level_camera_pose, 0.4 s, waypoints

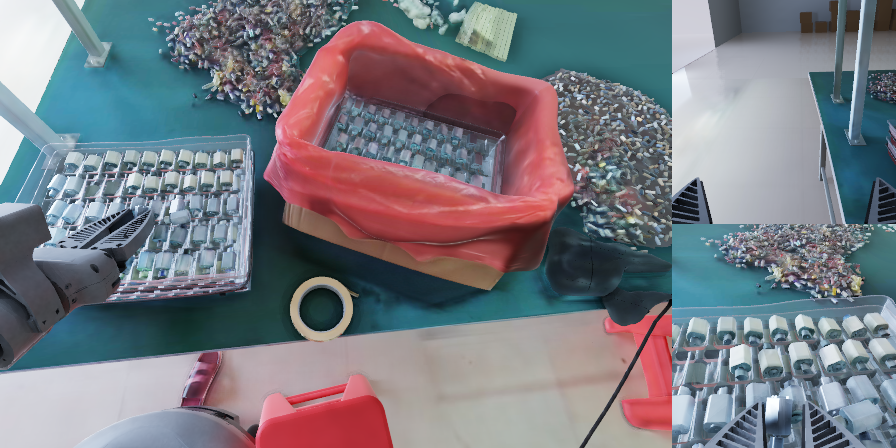R -282 438 225, 7 57 82, 100 -5 -5, 26. L -696 271 -94, -12 35 93, 99 3 12, 119. Camera 547, 5 89 45, 100 -6 0
R429610306507557582600495495026 L326568227488535593599503512119

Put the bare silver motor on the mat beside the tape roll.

R429611306507557582600495495027
